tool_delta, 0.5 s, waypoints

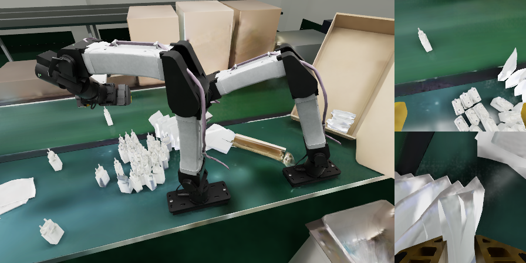R -39 526 608, -29 93 25, 73 38 -56, 19. L -284 350 575, -4 68 73, 100 -1 7, 94. Camera 613, 0 65 76, 100 0 0

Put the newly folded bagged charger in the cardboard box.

R502501502499499500499 L500500500
